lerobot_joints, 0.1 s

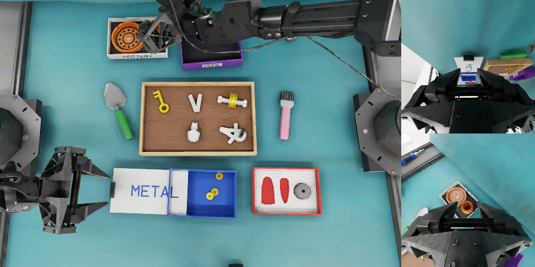R joints -20 34 -2 117 -18 -102, 261 101 89, 50 61 -62, 74 -67 -5, 56. L joints -36 -17 58 34 28 120, -123 202 86, -4 -50 -87, 100 -6 -1, 47. Camera -128 -3 673, 20 0 -98, -2 -100 0
{"right_j1.pos": -20.3, "right_j2.pos": 33.6, "right_j3.pos": -1.5, "right_j4.pos": 117.2, "right_j5.pos": -17.6, "right_j6.pos": -101.8, "right_grip.pos": 87, "left_j1.pos": -36.4, "left_j2.pos": -16.8, "left_j3.pos": 57.6, "left_j4.pos": 34.5, "left_j5.pos": 27.6, "left_j6.pos": 119.6, "left_grip.pos": 74}

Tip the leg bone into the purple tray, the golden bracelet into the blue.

{"right_j1.pos": -19.9, "right_j2.pos": 32.6, "right_j3.pos": -1.8, "right_j4.pos": 116.0, "right_j5.pos": -17.7, "right_j6.pos": -101.2, "right_grip.pos": 88, "left_j1.pos": -36.4, "left_j2.pos": -16.8, "left_j3.pos": 57.6, "left_j4.pos": 34.5, "left_j5.pos": 27.6, "left_j6.pos": 119.6, "left_grip.pos": 74}
